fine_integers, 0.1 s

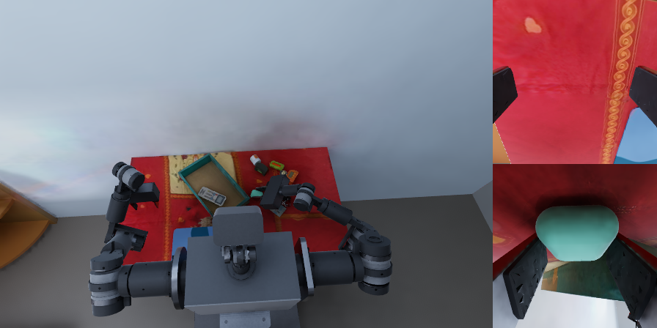R 431 -83 23, 31 65 -70, -90 43 1, 43. L 372 416 91, -2 0 -100, 3 -100 0, 86. Camera -168 -16 1268, 53 -2 -85, -6 -100 -2
43150,-8257,2296,-12818,20456,5493,4335,37244,41611,9143,31380,523,-386,8600

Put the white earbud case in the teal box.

43161,-8242,2295,-12812,20447,5494,0,37221,41625,9139,31385,523,-398,8600
